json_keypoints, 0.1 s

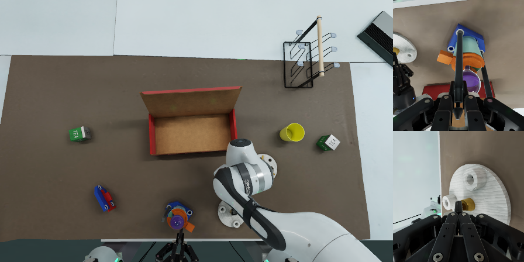R 247 -167 34, -79 -5 -61, 61 3 -79, 0. L 200 45 173, 52 -7 -85, 10 99 -2, 13. Camera 458 11 882, 15 -2 -99, 1 -100 2
{"right": {"points": [341.6, -161.4, 107.6, 240.6, -167.5, 42.3, 252.8, -166.9, 26.4]}, "left": {"points": [138.0, 53.9, 275.5, 201.8, 62.0, 172.9, 198.4, 28.8, 173.6]}}

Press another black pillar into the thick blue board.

{"right": {"points": [341.8, -163.2, 98.4, 241.3, -169.4, 32.3, 253.6, -168.8, 16.5]}, "left": {"points": [136.4, 62.1, 259.4, 198.4, 65.4, 156.2, 196.5, 45.4, 156.3]}}
